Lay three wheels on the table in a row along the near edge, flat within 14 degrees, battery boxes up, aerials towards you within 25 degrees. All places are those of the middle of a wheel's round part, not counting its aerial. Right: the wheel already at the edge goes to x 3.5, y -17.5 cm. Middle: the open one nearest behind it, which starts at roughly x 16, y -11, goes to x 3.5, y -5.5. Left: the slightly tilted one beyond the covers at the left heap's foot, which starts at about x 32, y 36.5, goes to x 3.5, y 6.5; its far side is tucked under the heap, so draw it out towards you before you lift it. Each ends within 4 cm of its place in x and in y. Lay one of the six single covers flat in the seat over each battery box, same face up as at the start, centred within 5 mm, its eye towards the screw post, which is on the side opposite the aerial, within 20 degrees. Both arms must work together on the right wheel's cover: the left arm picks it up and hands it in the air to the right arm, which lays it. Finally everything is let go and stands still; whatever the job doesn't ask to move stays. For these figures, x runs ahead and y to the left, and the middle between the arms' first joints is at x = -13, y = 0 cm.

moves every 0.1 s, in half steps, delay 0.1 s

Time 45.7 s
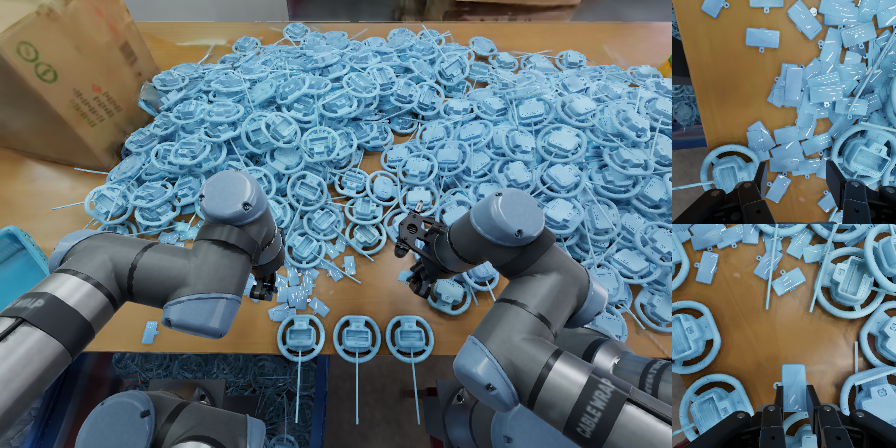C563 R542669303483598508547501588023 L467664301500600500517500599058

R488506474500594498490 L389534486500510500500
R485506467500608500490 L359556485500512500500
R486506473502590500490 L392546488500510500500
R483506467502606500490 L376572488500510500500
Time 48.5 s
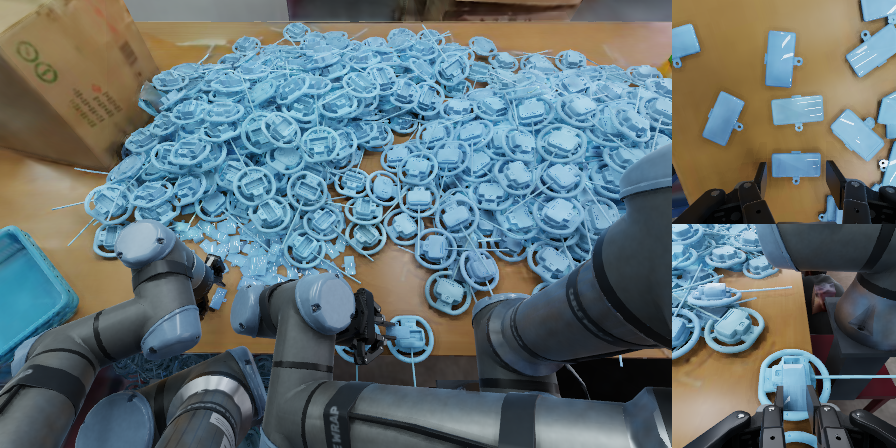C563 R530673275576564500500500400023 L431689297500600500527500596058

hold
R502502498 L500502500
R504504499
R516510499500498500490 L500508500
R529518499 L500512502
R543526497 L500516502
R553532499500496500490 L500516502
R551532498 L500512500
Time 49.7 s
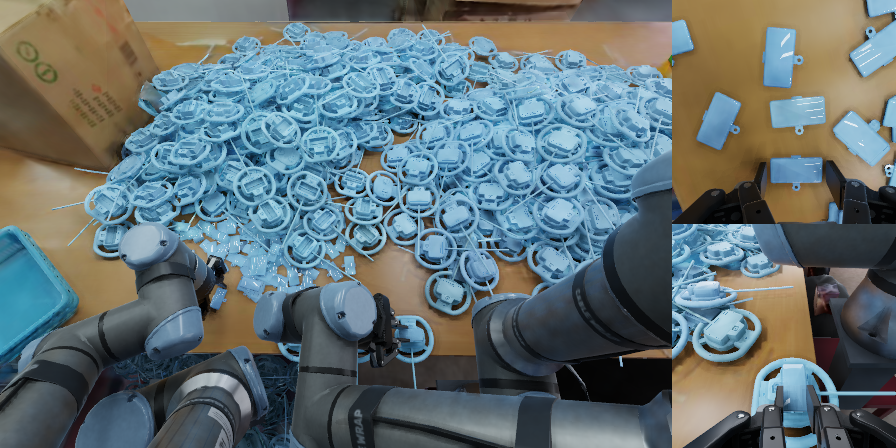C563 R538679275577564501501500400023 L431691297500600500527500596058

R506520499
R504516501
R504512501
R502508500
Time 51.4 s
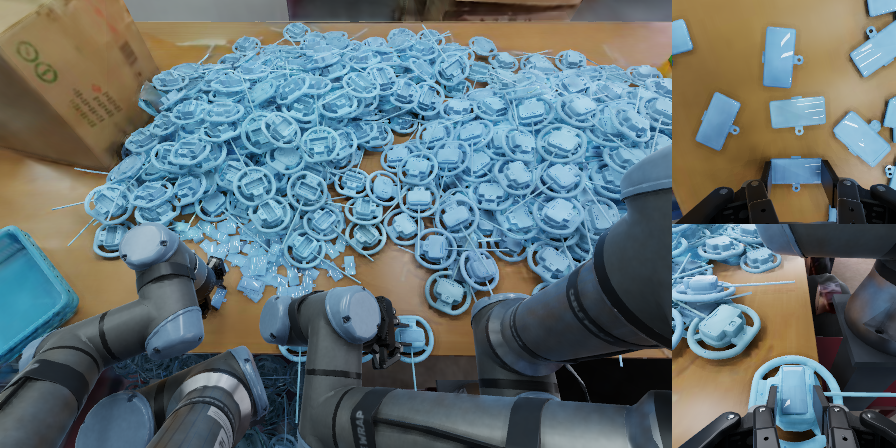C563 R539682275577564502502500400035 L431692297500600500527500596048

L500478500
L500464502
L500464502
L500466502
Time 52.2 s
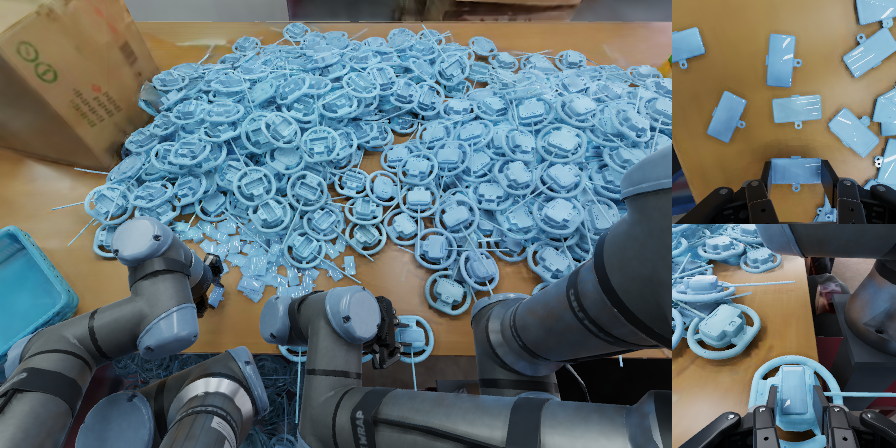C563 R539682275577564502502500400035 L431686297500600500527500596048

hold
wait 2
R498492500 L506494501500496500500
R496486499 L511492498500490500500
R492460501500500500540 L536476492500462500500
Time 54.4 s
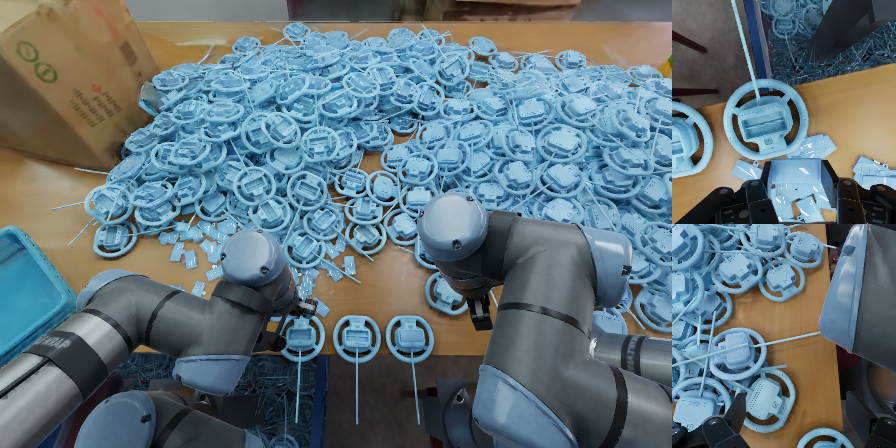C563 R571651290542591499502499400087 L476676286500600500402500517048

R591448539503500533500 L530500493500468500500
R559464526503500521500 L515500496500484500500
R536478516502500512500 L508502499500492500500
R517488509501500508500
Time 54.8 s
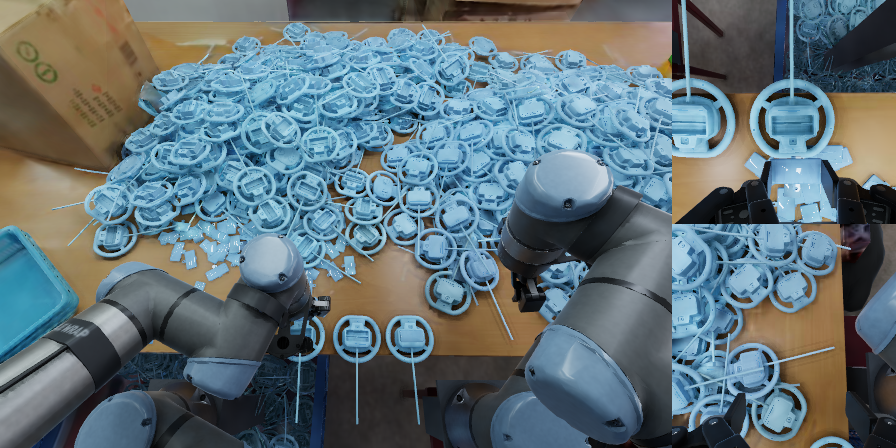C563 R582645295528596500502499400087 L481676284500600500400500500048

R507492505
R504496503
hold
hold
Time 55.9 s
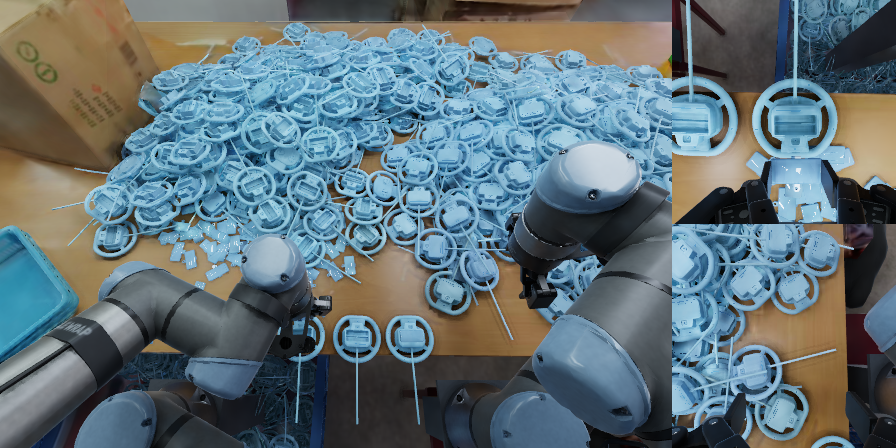C563 R584644296526597500502500400087 L482676284500600500400500498048

L496510449
L497518443
L496530451
L496540461
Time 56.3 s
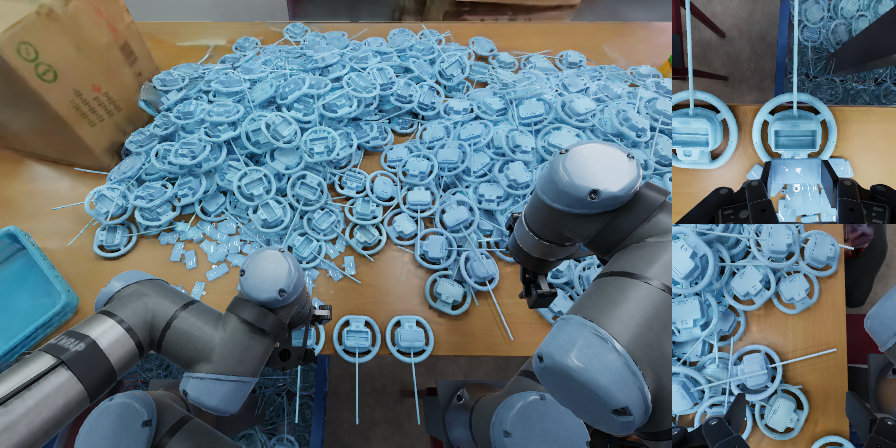C563 R584644296526597500502500400087 L482676279500600500400500499048

L498544475
L498546486
L499540492
L499532494
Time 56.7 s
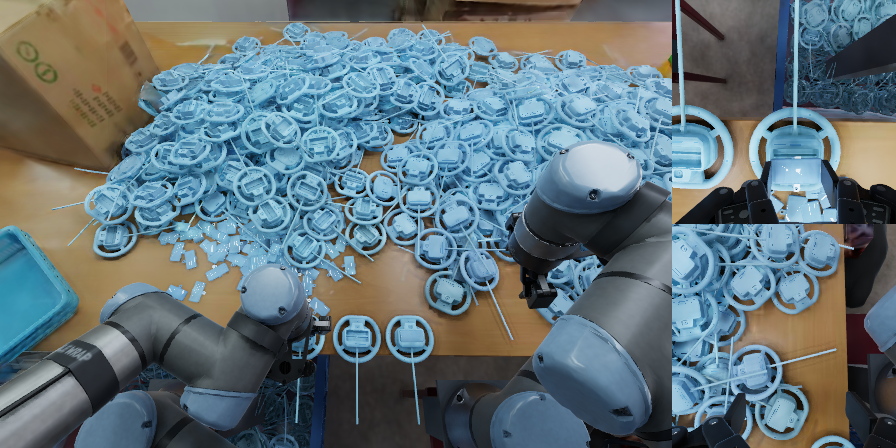C563 R584644296526597500502500400087 L482681276500600500400500499048

L499522496
L499514496
L498508498
L498506498
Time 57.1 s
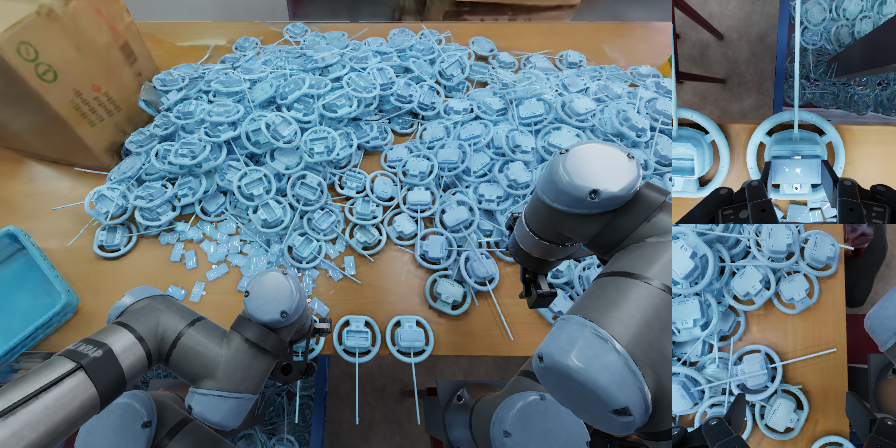C563 R584644296526597500501500400087 L482684276500600500400500499048

L498504498
hold
L498500498500500500509
L498500498500500500509
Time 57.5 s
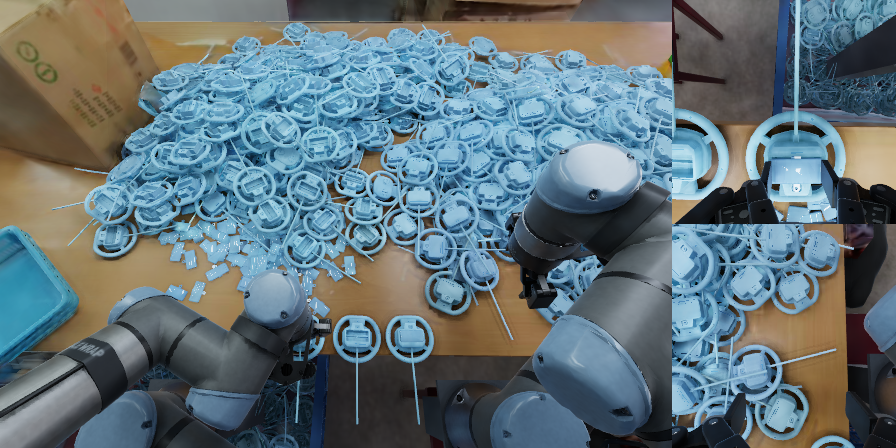C563 R584644296526597500502500400087 L482684275500600500400500499048

L498500500500500500509
L498500500500500500509
hold
hold
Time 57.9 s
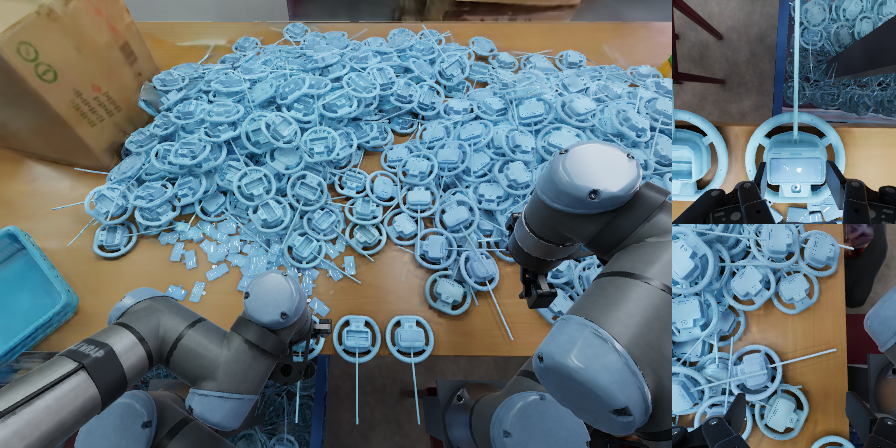C563 R584644296526597500502500400087 L481685275500600500400500499058

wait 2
L500494500
L500490500
L496472499
L494456501500504500500
L461446506500514500500
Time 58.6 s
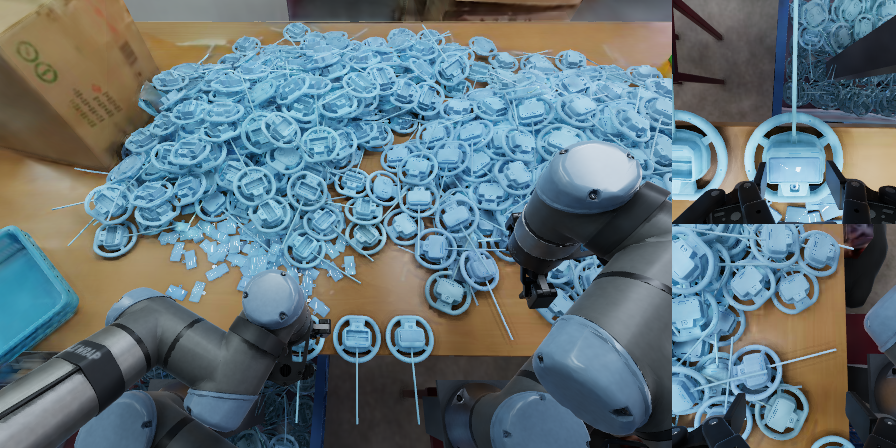C563 R584644296526597500502500400087 L481683275500600500400500499058

L427444510500524500500
L373456518500542500500
L328470522500556500500
L298488521500566500500
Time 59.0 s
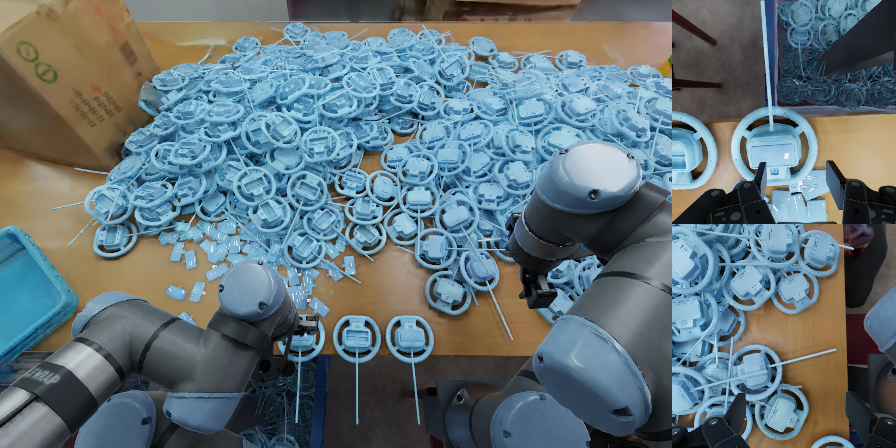C563 R584644296526597500502500400087 L473677277500600500400500508058

L333496515500554500500
L325504516500556500500
L365506510500544500500
L350520514500548500500
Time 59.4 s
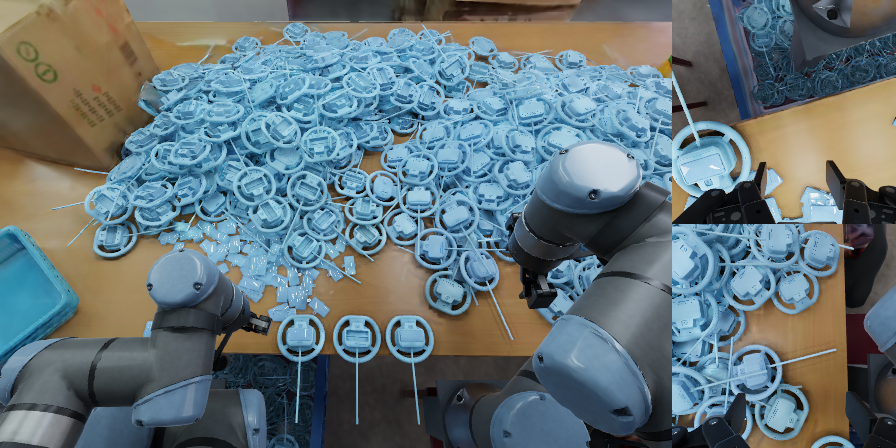C563 R584644296526597500502500400087 L452676279500600500405500531058

L383520509500538500500
L356532515500546500500
L345544515500550500500
L333558517500554500500
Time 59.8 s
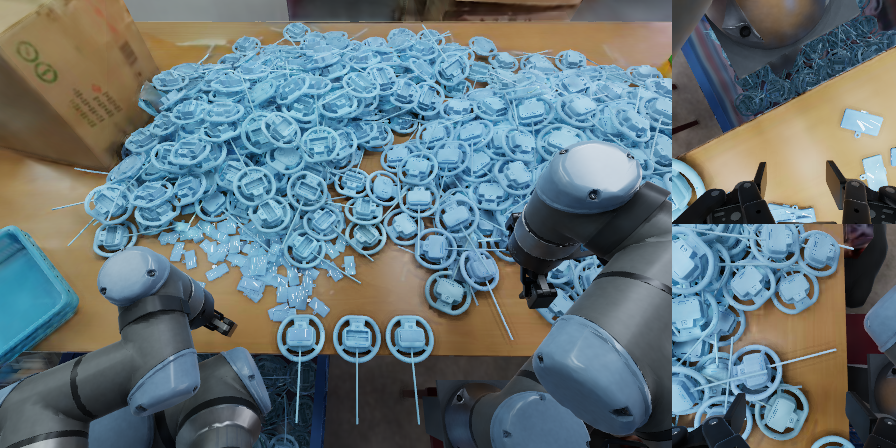C563 R584644296526597500502500400087 L436678281500600500412500548058

L360562513500546500500
L393564509500534500500
L433550503500522500500
L463538502500512500500
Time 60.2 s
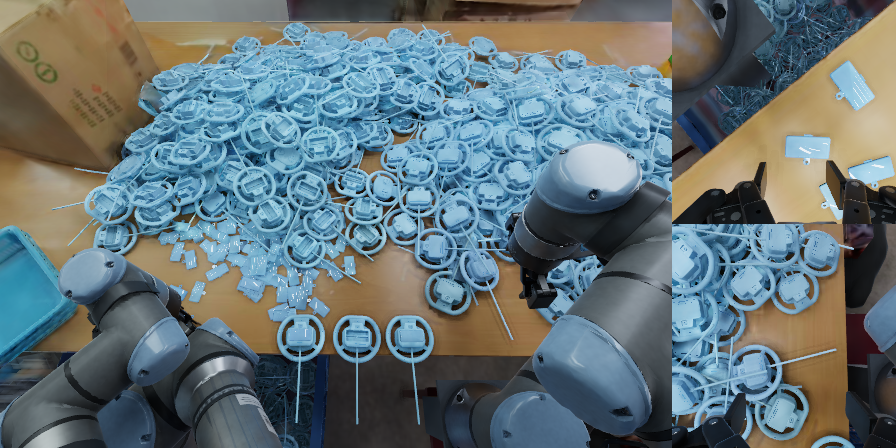C563 R584644296526597500502500400087 L418685283500600500423500564058

L482524501500506500500
L492514501
L496506499
hold
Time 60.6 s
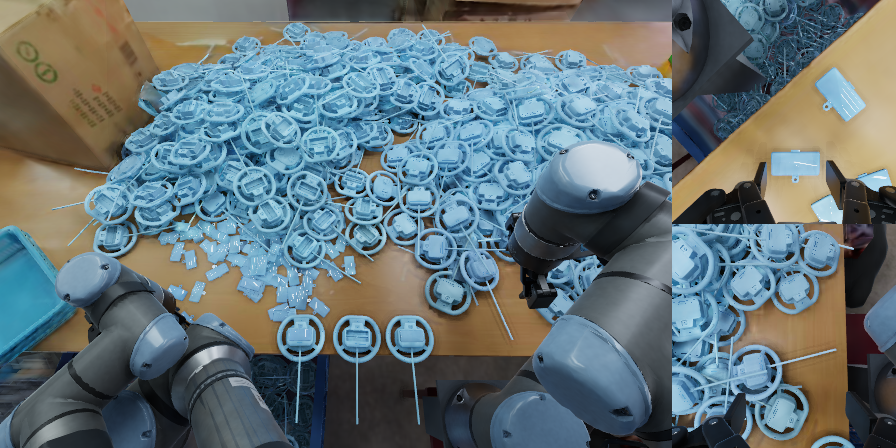C563 R584644296526597500502500400087 L415689283500600500425500566058

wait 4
L502502500
L502504500
L502508500500502500500
L500512500
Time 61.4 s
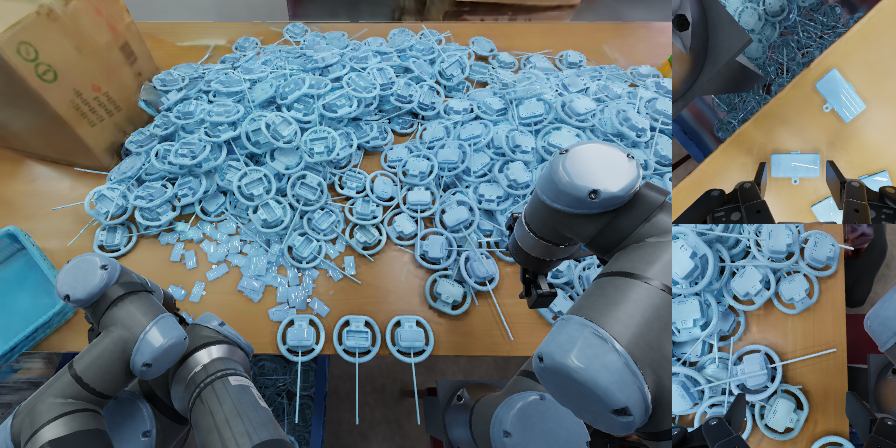C563 R584644296526597500502500400087 L415689283500600500425500566058

L500514500
L500516500
L500512500
L500510502
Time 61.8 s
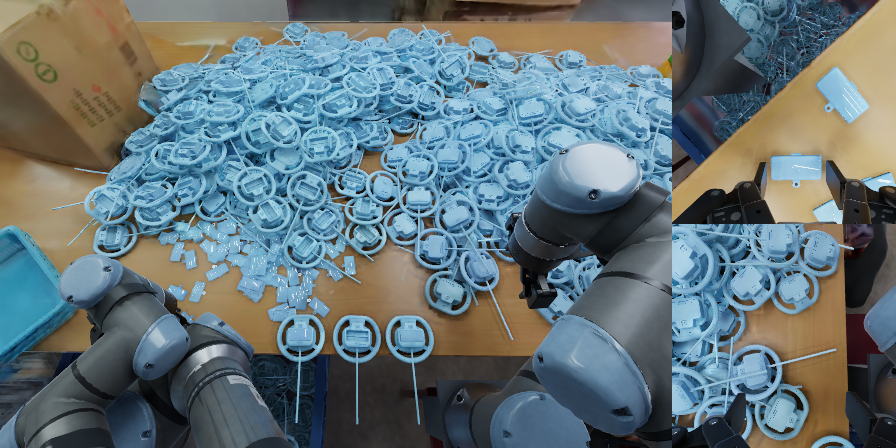C563 R584644296526597500502500400087 L415690283500600500426500567058

L500506502
hold
hold
hold
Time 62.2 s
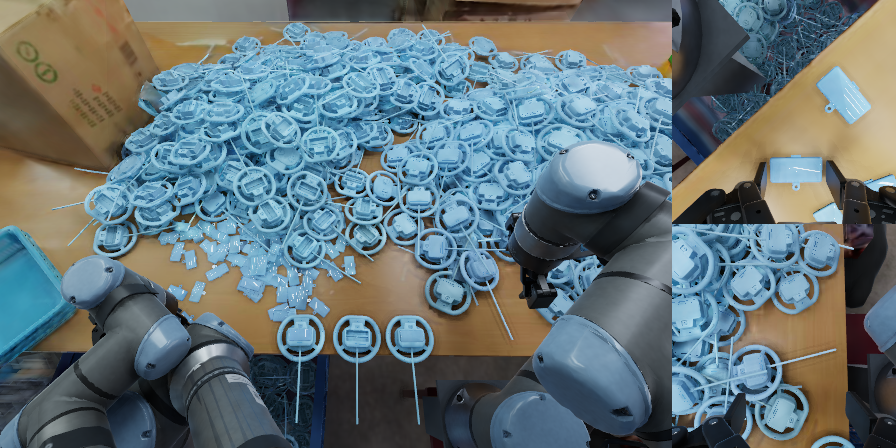C563 R584644296526597500502500400087 L415691283500600500426500567058

hold
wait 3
L500500500500502500491
L500500500500500500491
L500500500500502500491
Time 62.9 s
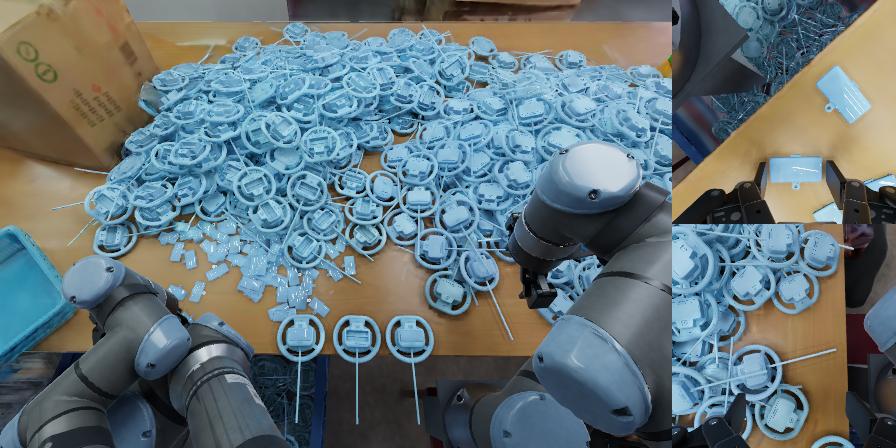C563 R584644296526597500502500400087 L415691284500600500426500567058

hold
hold
hold
L500496498
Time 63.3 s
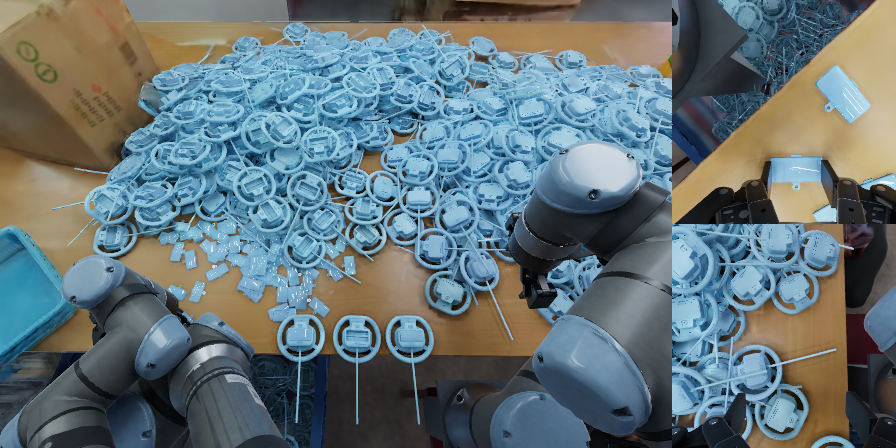C563 R584644296526597500502500400087 L415691284500600500426500568048

L500490498
L500478498
L498464500
L498462502
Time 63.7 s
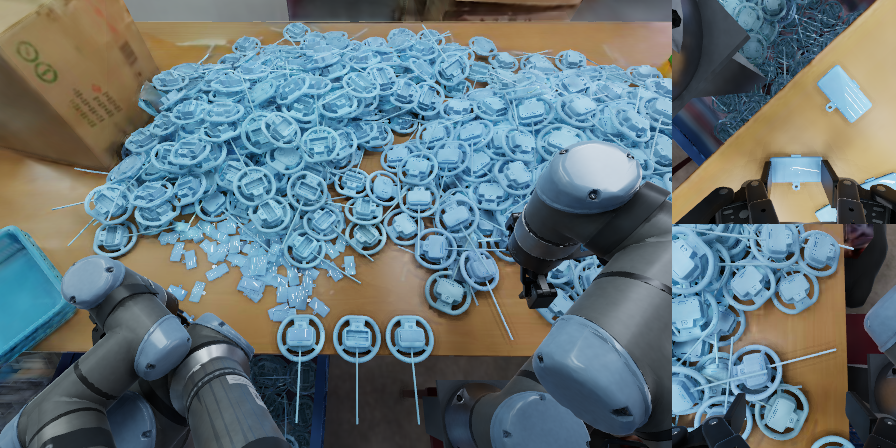C563 R584644296526597500502500400087 L415691283500600500427500568048

L498466502
L498476502
L498484502
L498490502
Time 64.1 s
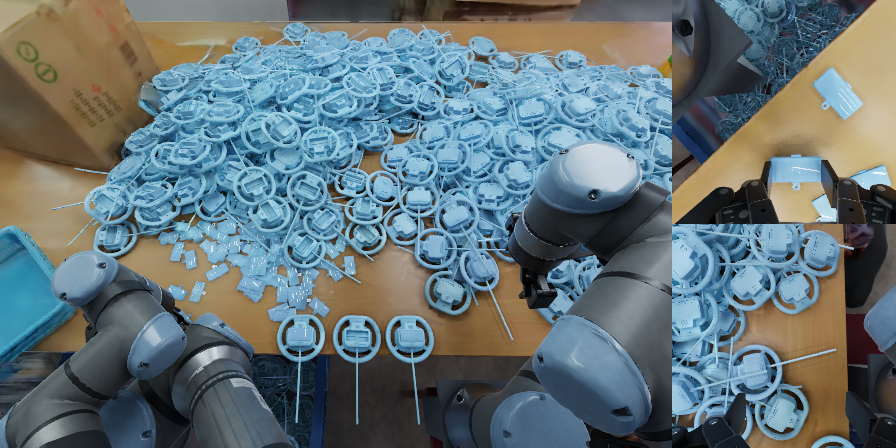C563 R584644296526597500502500400087 L415687283500600500427500568048

L498494502
L498496500
L500496500
hold
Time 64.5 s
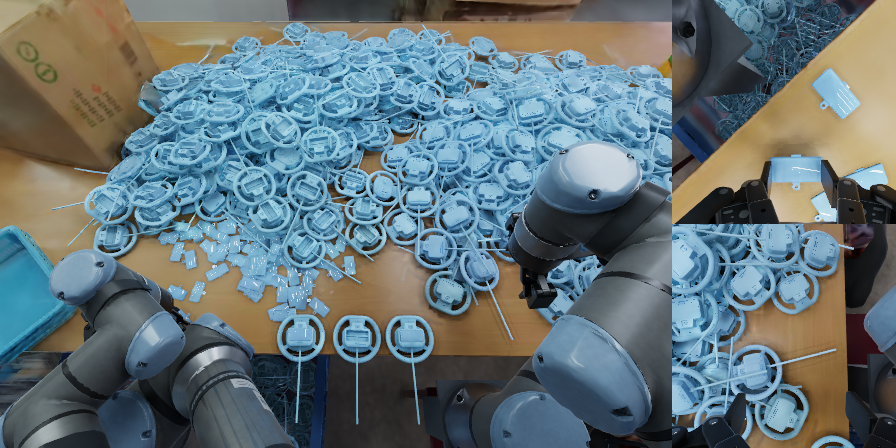C563 R584644296526597500502500400087 L415686283500600500427500568048

hold
hold
hold
L508496501500498500500
L516492501500496500500
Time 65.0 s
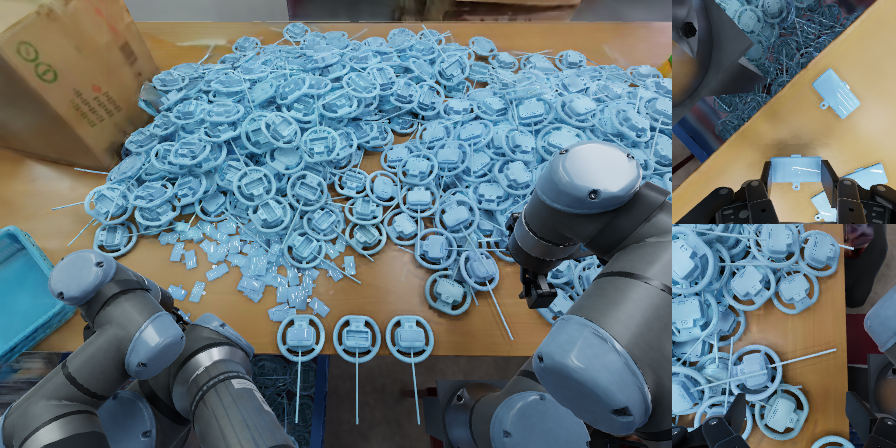C563 R584644296526597500502500400087 L415686283500600500426500568048

L561476502500486500500
L601460501500478500500
L652448501500468500500
L693438500500460500500
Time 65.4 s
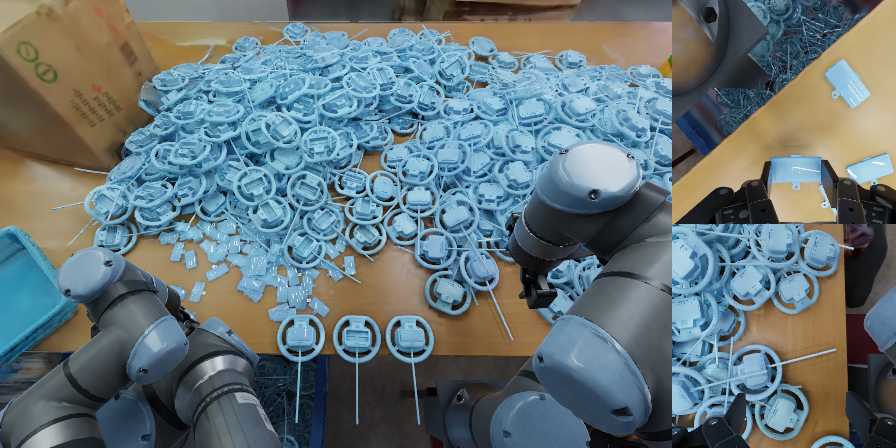C563 R584644296526597500502500400087 L421683284500600500423500564048

L719448498500456500500
L736458497498452500500
L750472497500450500500
L762484497500446500500
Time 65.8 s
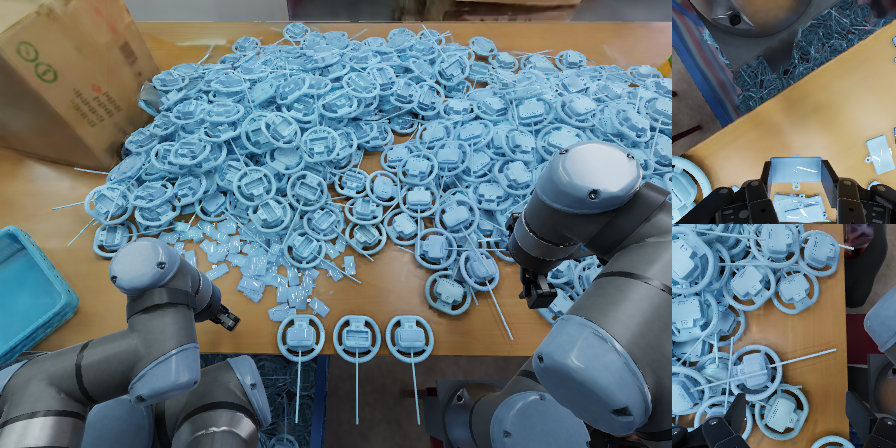C563 R584644296526597500502500400087 L443677284500600500414500551048

L775492495500444500500
L785498494500442500500
L791504493500442500500
L793506492500442500500
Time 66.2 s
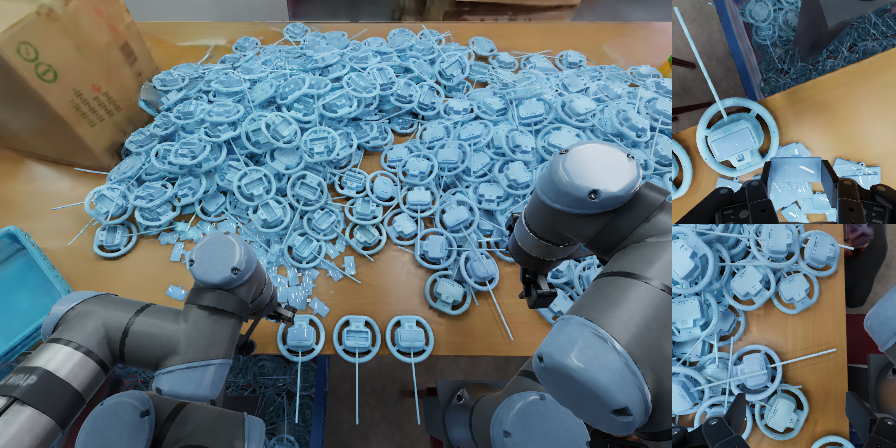C563 R584644296526597500502500400087 L470675285500600500406500533048

L767508490500446500500
L735510490500454500500
L670510490500466500500
L613508492500478500500
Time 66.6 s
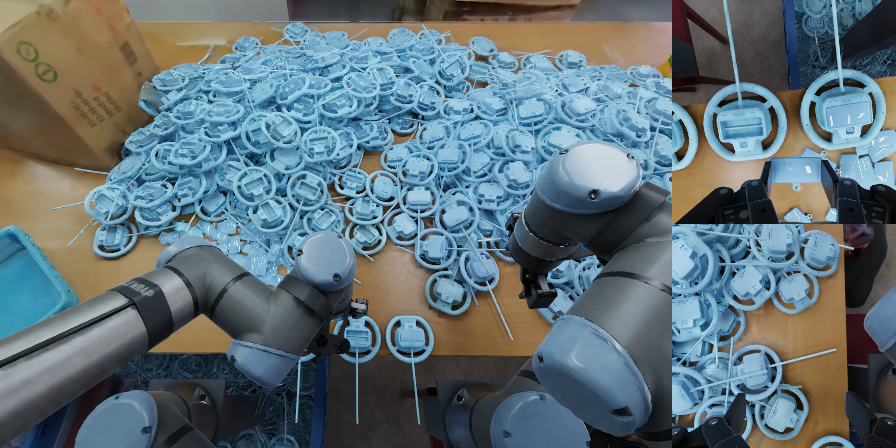C563 R584644296526597500502500400087 L501675285500600500401500512048

L566506495500488500500
L535504498500494500500
L516502499
L508502501
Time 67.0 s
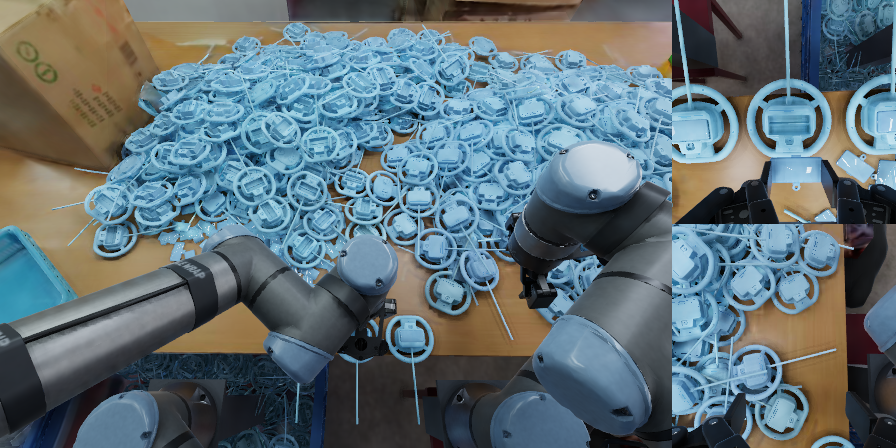C563 R584644296526597500502500400087 L512676284500600500400500505048

L504502501
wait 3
L500500498
L499500494
L500502478
L498502463
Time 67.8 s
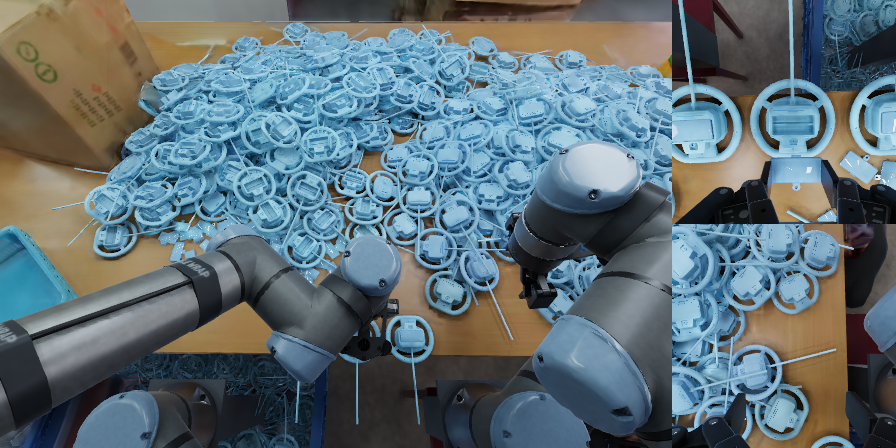C563 R584644296526597500502500400087 L513676284500600500400500504048

L498510451
L497516445
L498528453
L498538465
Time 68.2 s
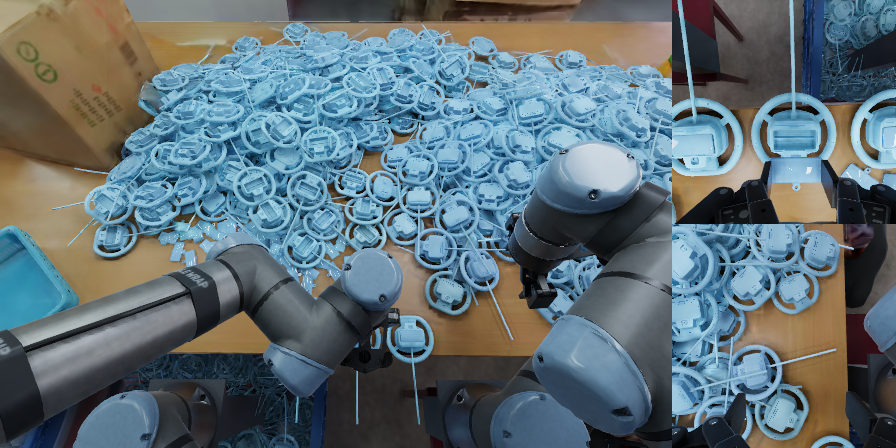C563 R584644296526597500502500400087 L513677279500600500400500504048

L498544477
L498548488
L497540491
L497532495
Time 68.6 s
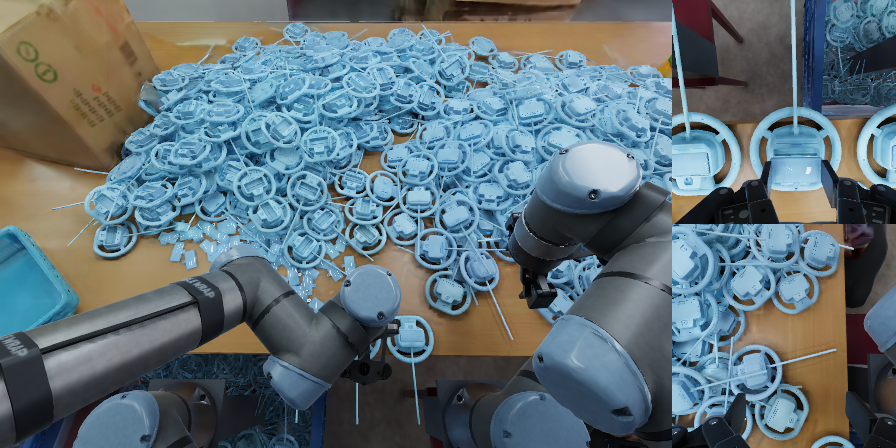C563 R584644296526597500502500400087 L513681276500600500400500504048

L496522497
L496514497
L498508498
L498504498
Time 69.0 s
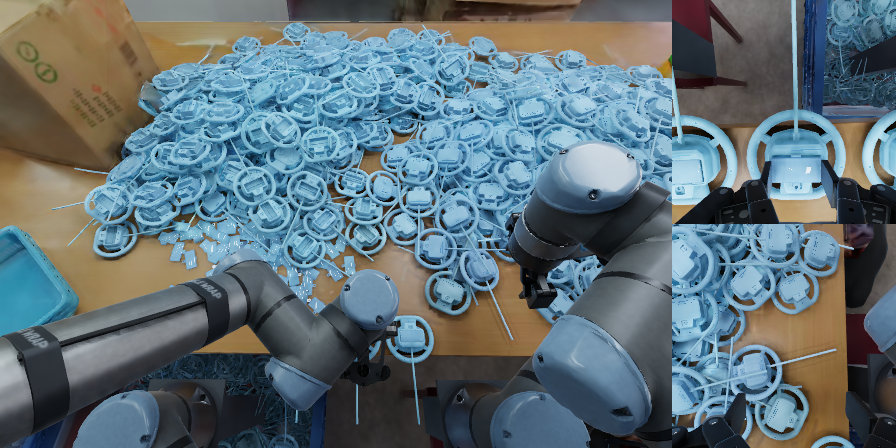C563 R584644296526597500502500400087 L513684275500600500400500504048

hold
hold
L498502498500500502509
L498502500500498502509
L498502500500500502509
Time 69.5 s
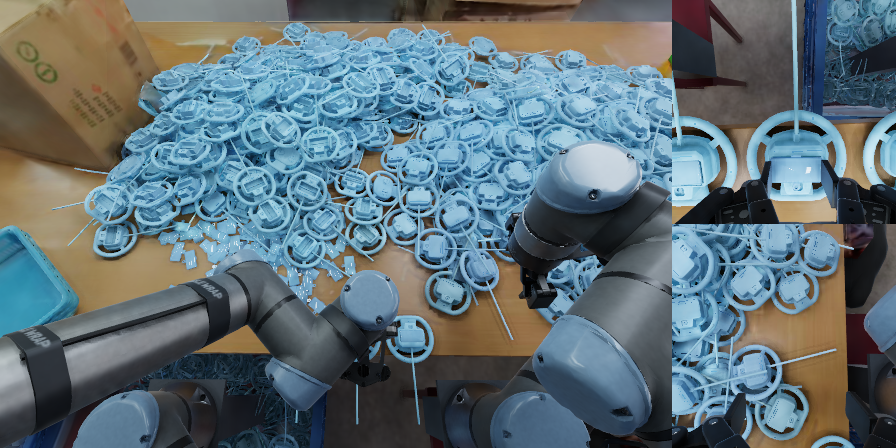C563 R584644296526597500502500400087 L513684275500600500400500504048

L498500500500500500509
hold
hold
hold
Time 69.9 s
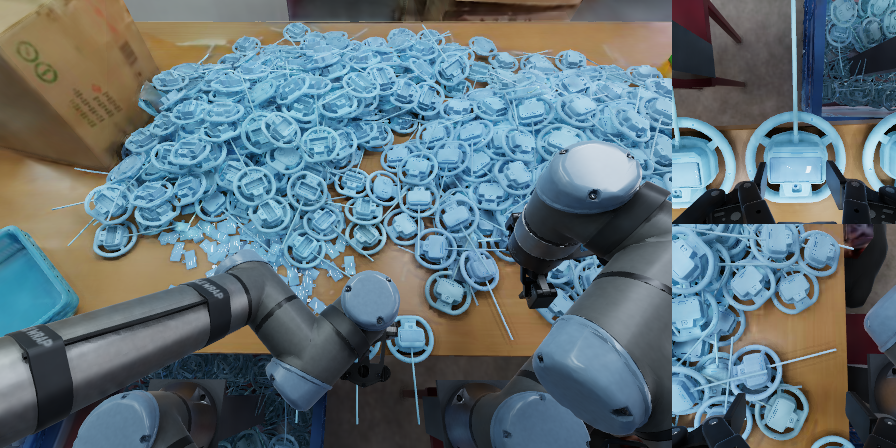C563 R584644296526597500502500400087 L513685275500600500400500504058

hold
L498494500
L500488502
L500462502500500500530
L500440500500500502530
L497416508500500500530
L492402513500500500530
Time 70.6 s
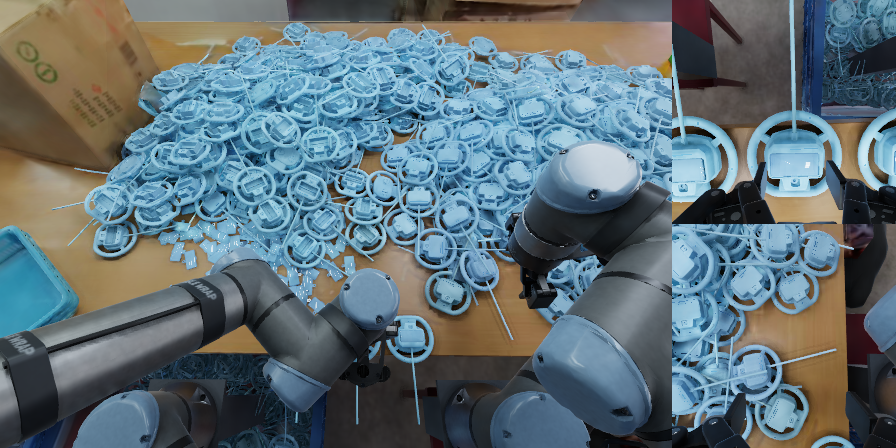C563 R584644296526597500502500400087 L513681275500600500400500504064

L475390528500500500518
L462382544
L450372559
L440366569
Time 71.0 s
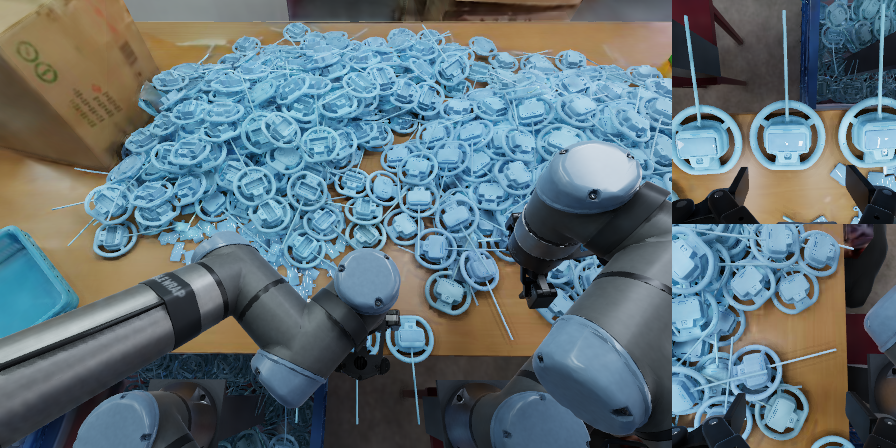C563 R584644296526597500502500400087 L510669278500600500400500504087

L435366572
L435368572
L445390560
L456412547
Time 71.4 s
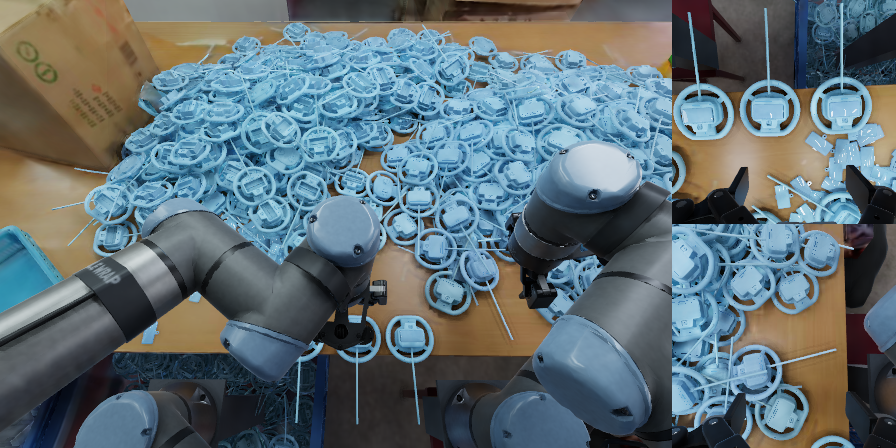C563 R584644296526597500502500400087 L504655285500600500400500504087

L470442532
L483464519
L490480511
L497490506
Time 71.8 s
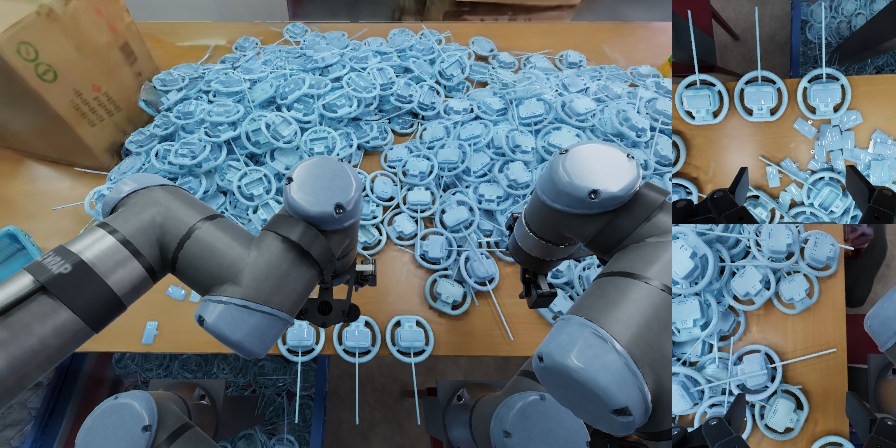C563 R584644296526597500502500400087 L499645291500600500400500504087

L499494504
L500496502
hold
hold
